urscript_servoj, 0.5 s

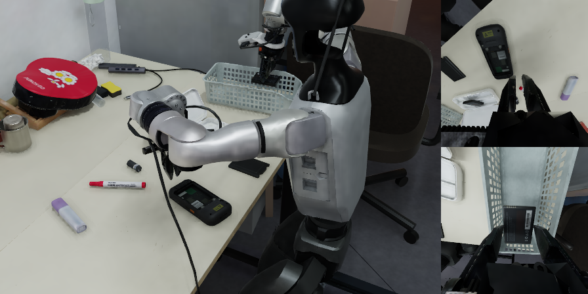R joints -71 -81 60 24 47 80 48, 266 -360 101, 13 4 -99, 11 -99 -2, 50. L joints -86 61 -71 16 9 -87 -79, 258 156 112, -1 0 -100, 47 88 0, 11. Camera -245 934 828, 37 -73 -58, -89 -45 0
servoj([-1.2348, -1.4208, 1.0501, 0.4262, 0.8278, 1.3877, 0.8463]) # right
rq_move(101) # right
servoj([-1.5095, 1.0714, -1.2411, 0.2738, 0.1527, -1.5262, -1.3830]) # left
rq_move(221) # left

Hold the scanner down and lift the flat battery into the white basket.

servoj([-1.2100, -1.2144, 1.1616, 0.6810, 0.7277, 1.3024, 0.8876]) # right
rq_move(136) # right
rq_move(223) # left
